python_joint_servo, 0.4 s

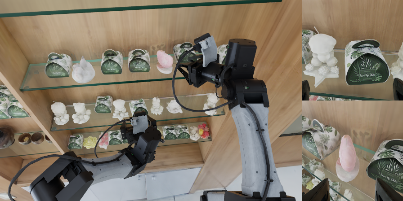R joints -6 75 96 -44 -38 -14, 358 -162 334, 79 53 -30, 56 -83 -1, 50. L joints -54 92 41 28 -59 -19, 341 11 64, 97 13 -20, 13 -99 -1, 92. Camera -118 1 761, 62 -7 -78, -11 -99 0
right.servo_j([-0.103, 1.310, 1.683, -0.766, -0.659, -0.236])
right.gripper.move(0.050)
left.servo_j([-0.934, 1.608, 0.723, 0.485, -1.035, -0.338])
left.gripper.move(0.092)

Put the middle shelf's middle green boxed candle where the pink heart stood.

right.servo_j([-0.079, 1.313, 1.693, -0.776, -0.642, -0.231])
right.gripper.move(0.049)
left.servo_j([-0.956, 1.680, 0.774, 0.499, -1.064, -0.358])
left.gripper.move(0.091)
